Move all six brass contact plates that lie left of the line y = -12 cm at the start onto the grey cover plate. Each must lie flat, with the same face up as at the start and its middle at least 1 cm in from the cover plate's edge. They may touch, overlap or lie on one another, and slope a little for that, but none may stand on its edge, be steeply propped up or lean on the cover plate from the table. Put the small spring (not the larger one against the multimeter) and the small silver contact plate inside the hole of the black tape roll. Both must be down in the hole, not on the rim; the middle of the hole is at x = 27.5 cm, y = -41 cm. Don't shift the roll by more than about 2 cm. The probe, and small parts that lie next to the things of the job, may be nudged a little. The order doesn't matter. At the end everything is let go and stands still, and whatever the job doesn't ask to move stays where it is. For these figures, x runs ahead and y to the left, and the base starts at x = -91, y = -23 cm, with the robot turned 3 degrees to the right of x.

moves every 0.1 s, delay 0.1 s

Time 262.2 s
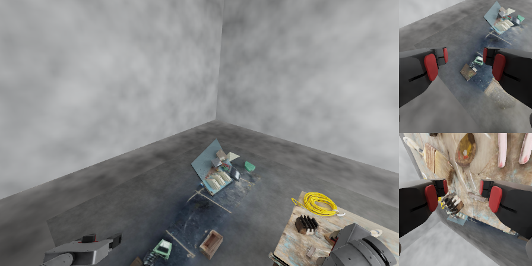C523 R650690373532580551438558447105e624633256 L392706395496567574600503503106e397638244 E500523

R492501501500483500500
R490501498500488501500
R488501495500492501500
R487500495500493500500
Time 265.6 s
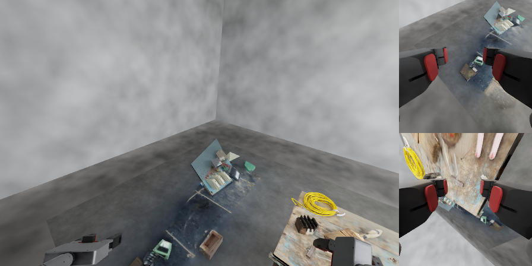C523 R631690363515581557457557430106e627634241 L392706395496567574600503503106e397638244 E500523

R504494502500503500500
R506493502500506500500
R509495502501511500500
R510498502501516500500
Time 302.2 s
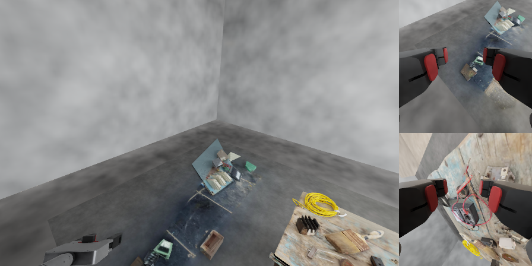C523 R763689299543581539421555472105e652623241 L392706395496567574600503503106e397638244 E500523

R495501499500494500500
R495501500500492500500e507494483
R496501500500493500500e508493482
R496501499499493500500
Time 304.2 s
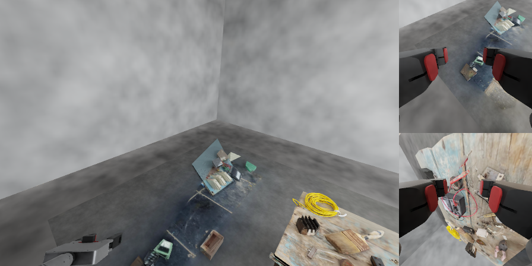C523 R758689299528581551434555448106e661614227 L392706395496567574600503503106e397638244 E500523

hold
R502497502
R503494504
R504491502500503500500
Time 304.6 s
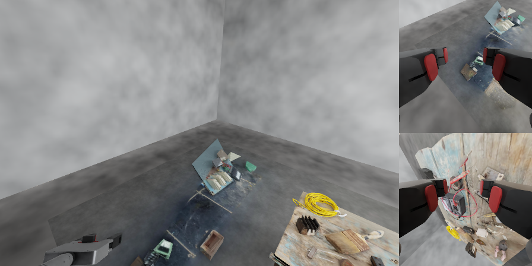C523 R758689299528582551434555448106e661614227 L392706395496567574600503503106e397638244 E500523

R504489500500506500500
R502491500499512501500
R498495500498517501500e487513502
R497495500499518501500e487513505
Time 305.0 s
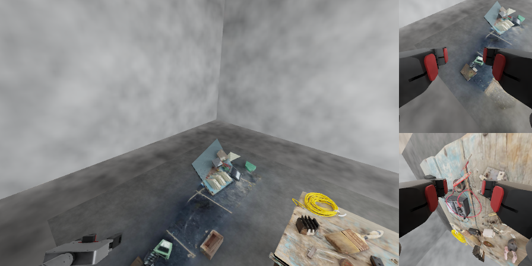C523 R759685299535583544425553460106e659616229 L392706395496567574600503503106e397638244 E500523

R496496500499517501500
R497498500499511501500
R499498501499505500500
hold
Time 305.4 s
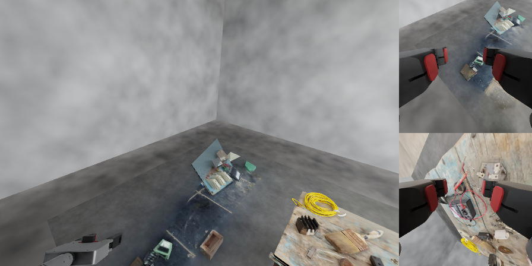C523 R758684299541584536419551472106e655620231 L392706395496567574600503503106e397638244 E500523

hold
hold
hold
R504502499499504500500
R508503498498507499500
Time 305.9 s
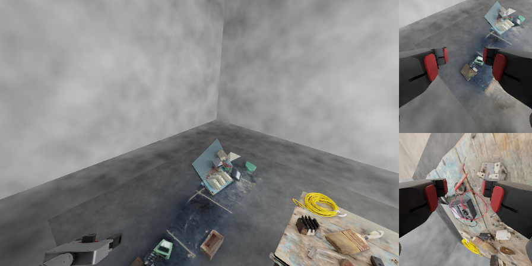C523 R758684298542584535418551473106e655620232 L392706395496567574600503503106e397638244 E500523

R509503498498507498500
R507503498498507498500
R506503498498506499500
R504502499499503499500
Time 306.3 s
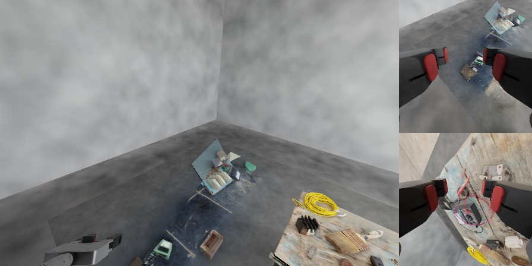C523 R762686297547584527417552481106e654621236 L392706395496567574600503503106e397638244 E500523

R504501500500503499500
R505502499499504499500
R505502499499504499500
R504501499499504499500
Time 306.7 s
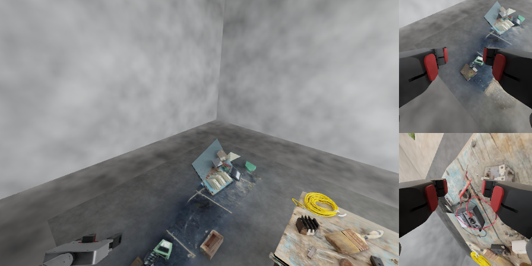C523 R763686297549584524417554484106e654621238 L392706395496567574600503503106e397638244 E500523

R504501499499504499500
R504501500499503500500
R503501499499503500500
R503501499499503499500
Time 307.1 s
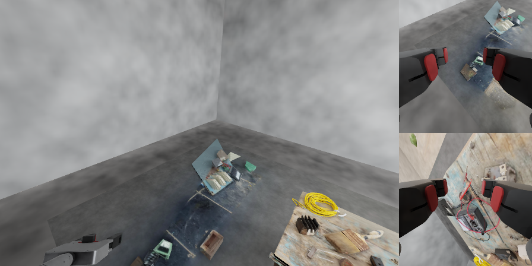C523 R765687297551584520417554488106e653621241 L392706395496567574600503503106e397638244 E500523

R503500500
R501501500
R500503500
R500503500
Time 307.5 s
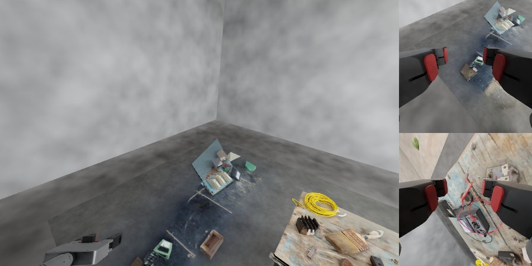C523 R766688297552583519417555489106e653621242 L392706395496567574600503503106e397638244 E500523

R499503500
R498502500
R497502499
R497503499
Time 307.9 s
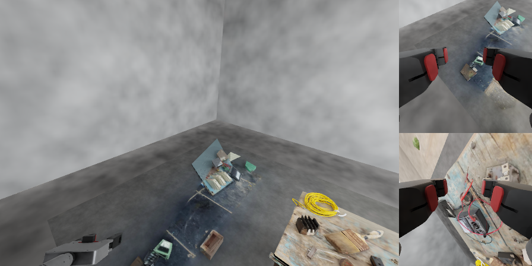C523 R765688297552583519417555489106e653622241 L392706395496567574600503503106e397638244 E500523

R499502500
R499501500
hold
hold
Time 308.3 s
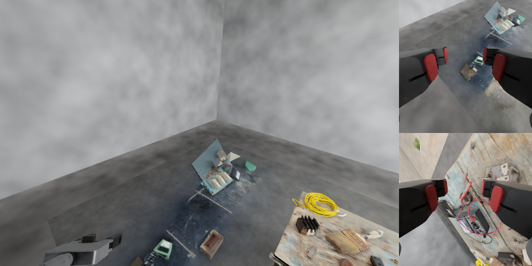C523 R765689297553583519417555489106e652622241 L392706395496567574600503503106e397638244 E500523

R502497500
R504495499500502500500
R506494500501501500500
R507494500502499500500
R508497501
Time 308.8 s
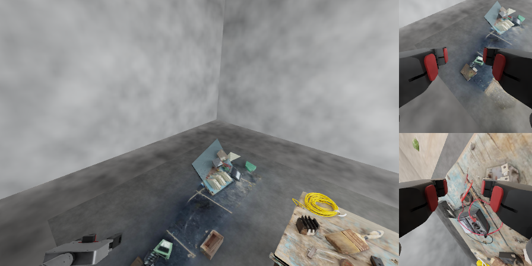C523 R766687297552583520417555490106e653621241 L392706395496567574600503503106e397638244 E500523

R508499504502499500500
R507501504
R508500503502499500500
R507500503
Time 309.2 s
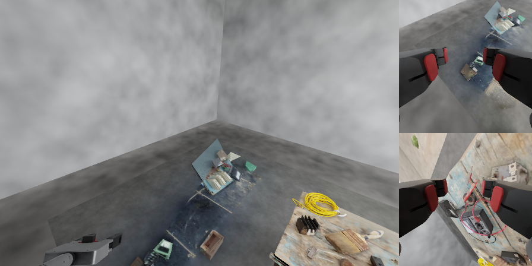C523 R769688297552583522417555490106e655620241 L392706395496567574600503503106e397638244 E500523

R503502502
R501504501
R500505500
R499504500
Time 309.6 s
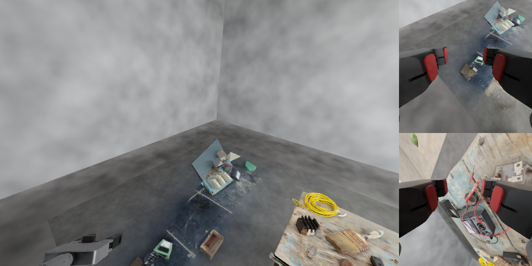C523 R771689298552582523417555491106e655620241 L392706395496567574600503503106e397638244 E500523

R498503500
R497502499
R497502499
R498503499
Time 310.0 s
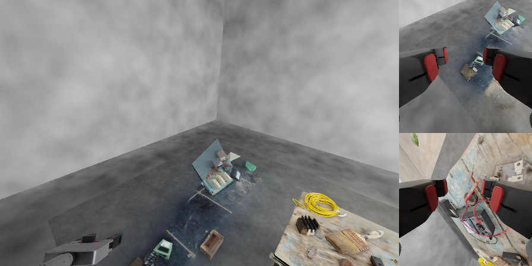C523 R770689298552582524417555491106e655620241 L392706395496567574600503503106e397638244 E500523

R497502499
R496500500
R496500500
R496501499
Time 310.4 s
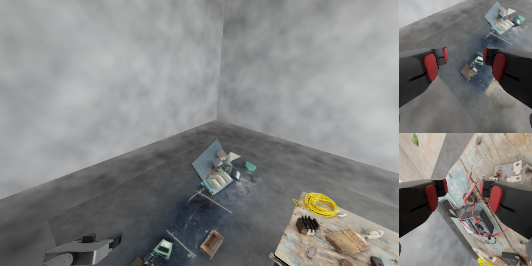C523 R770690298552582523417555490106e654621240 L392706395496567574600503503106e397638244 E500523

R496501499
R496500500
R496500500
R496501499
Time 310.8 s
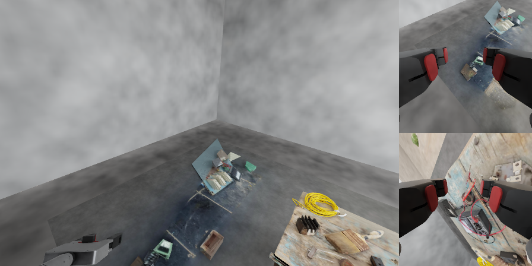C523 R768690298552582523417555490106e653622240 L392706395496567574600503503106e397638244 E500523

R498501499
hold
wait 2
R503497501
R507495501
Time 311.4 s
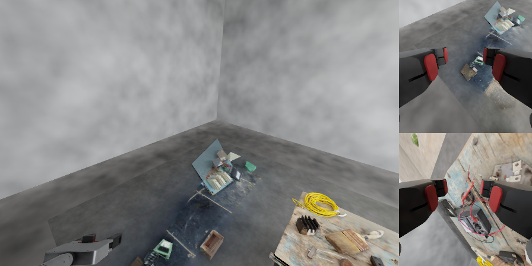C523 R768690298552582523417555491106e653622240 L392706395496567574600503503106e397638244 E500523

R506492501
R503490500
R501493502
R500497503
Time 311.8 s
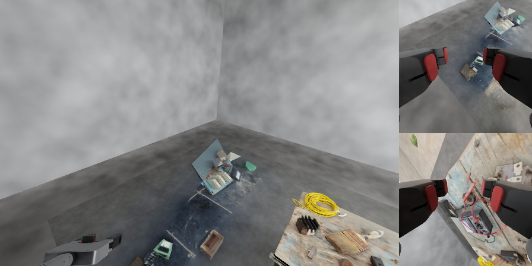C523 R769688297551583523417554491106e654621241 L392706395496567574600503503106e397638244 E500523

R501497504
R501498503
R500497503
R500498504
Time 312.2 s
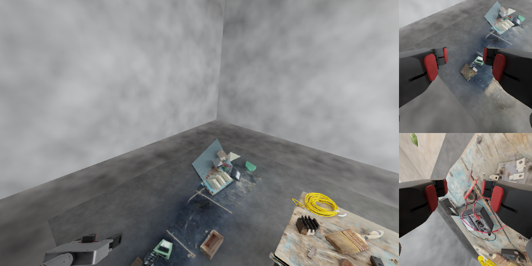C523 R769687299551583523417555490106e655620242 L392706395496567574600503503106e397638244 E500523

R501498504
R500497503
R500497503
R501498504
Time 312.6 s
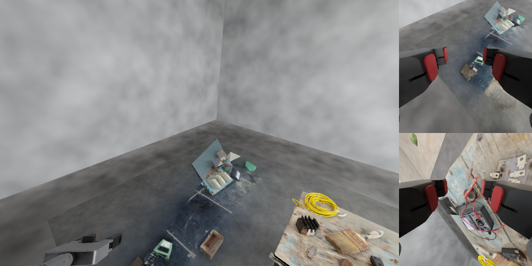C523 R768686300551583523417554490106e655620243 L392706395496567574600503503106e397638244 E500523

R501498504
R500498502
hold
hold
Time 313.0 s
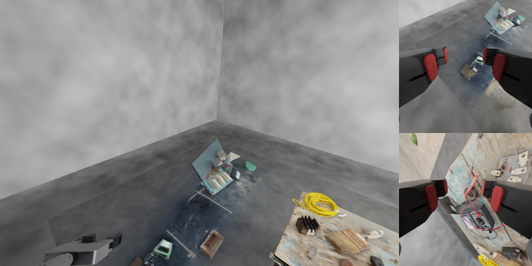C523 R768686302551583523417554490106e656619243 L392706395496567574600503503106e397638244 E500523

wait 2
R495500498499499502500
R489500496497497503500
R487500496496496503500
R487501495496497503500
R487501495496497503500
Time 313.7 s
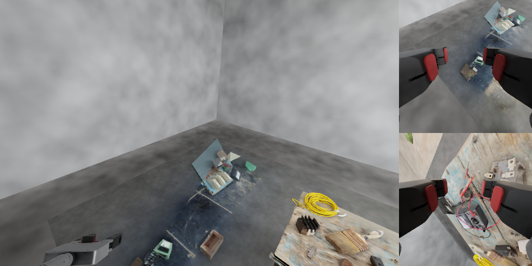C523 R764686299547586521415550485106e657618243 L392706395496567574600503503106e397638244 E500523

R488501496496497503500
R488500496496497503500
R487500496496496503500
R487500496496496503500
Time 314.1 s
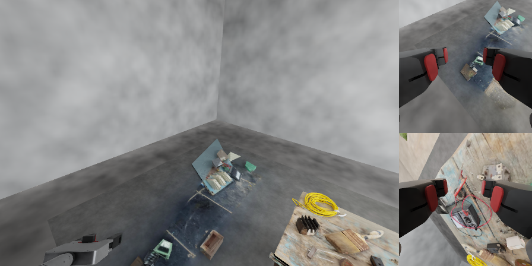C523 R759687298542589518414545478106e659616244 L392706395496567574600503503106e397638244 E500523

R487500496496497503500
R487500496496497503500
R489500496497497503500
R491501496497497502500
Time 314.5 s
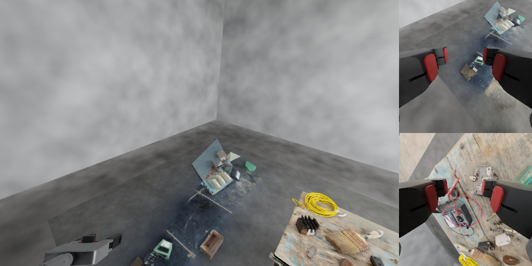C523 R753687296537592515413540471106e660615244 L392706395496567574600503503106e397638244 E500523

R492501497497498502500
R489501496
R488502495
R487503494
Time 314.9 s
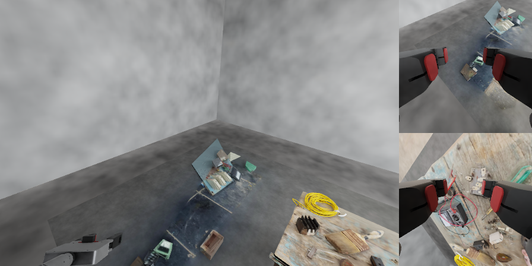C523 R749687294535593513413537468106e660615244 L392706395496567574600503503106e397638244 E500523

R487503494
R488503495
R492508496
R495513498
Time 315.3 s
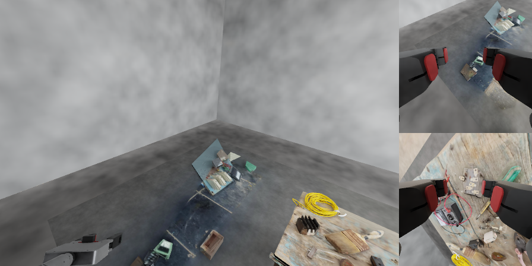C523 R744688292535593513413537468106e657618242 L392706395496567574600503503106e397638244 E500523

R498509499
R500507500
R501508501
R504505502
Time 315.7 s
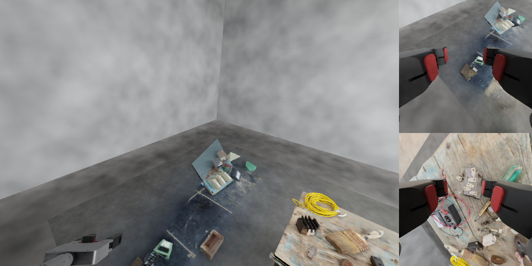C523 R744693292535593513413537468106e655620240 L392706395496567574600503503106e397638244 E500523

R507502503
R500500500
R500500500
hold
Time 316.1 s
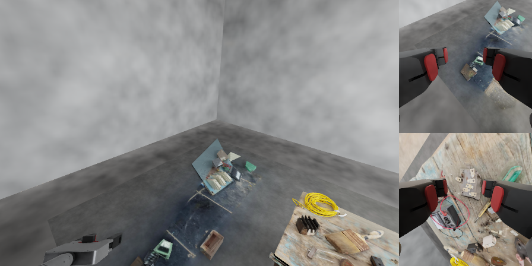C523 R744693292535593513413537468106e655620240 L392706395496567574600503503106e397638244 E500523

hold
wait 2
R503499502
R505498504
R508499505
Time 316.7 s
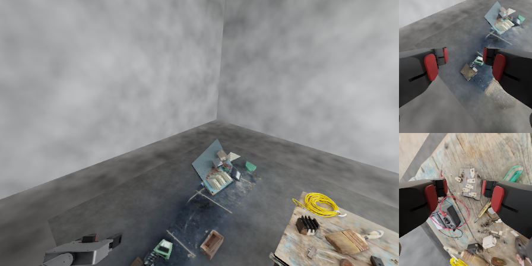C523 R744693292535593513413537468106e655619241 L392706395496567574600503503106e397638244 E500523

R510500505
R511499505
R500500500
R500500500
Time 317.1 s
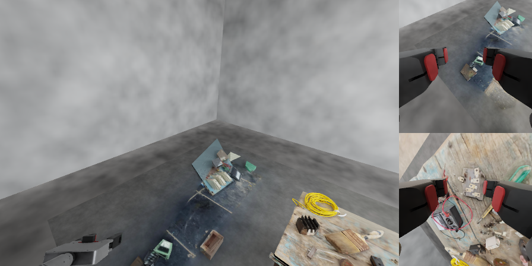C523 R747693293535593513413537468106e657618242 L392706395496567574600503503106e397638244 E500523

R501503500
R497500499
R491500496
R493500497
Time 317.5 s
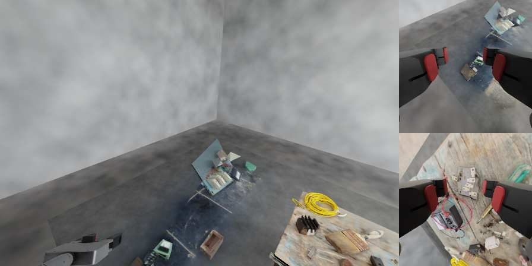C523 R745693293535593513413537468106e656619242 L392706395496567574600503503106e397638244 E500523

R498500499
hold
hold
R500494499
R500488499
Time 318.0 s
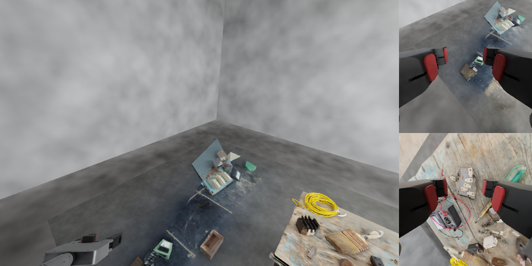C523 R744693292535593512413537467106e656619241 L392706395496567574600503503106e397638244 E500523

R499486499
R500492500
hold
hold
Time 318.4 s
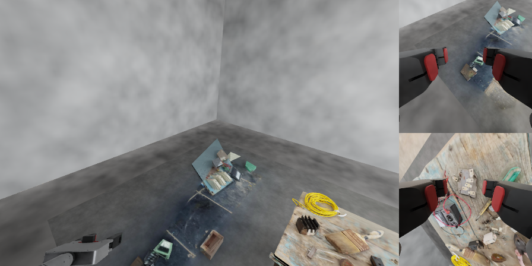C523 R745689292535593513413537468106e657618241 L392706395496567574600503503106e397638244 E500523

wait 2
R505499497501504498500
R510498495503508496500
R511498495504508496500
R511498494504508496500
